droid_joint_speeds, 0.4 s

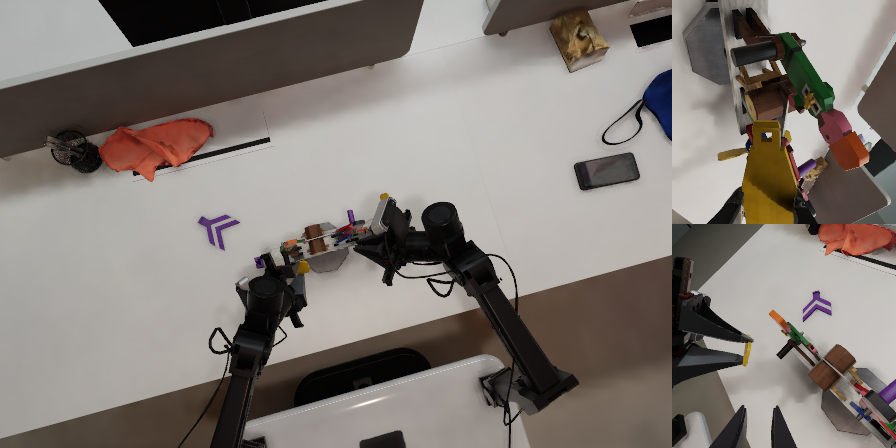R joints 17 96 100 -43 -46 2, 384 -54 324, 29 84 -46, 71 -51 -49, 15. L joints -28 91 92 -48 8 -119, 377 82 256, 51 -45 -74, 85 12 51, 27. Camera 277 27 1353, 16 -4 -99, -26 -97 0

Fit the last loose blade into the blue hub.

[0.22, -0.02, 0.23, -0.21, 0.28, 0.42, 0.82, -0.24, 0.07, 0.29, 0.15, 0.05, -0.48, 1.00]
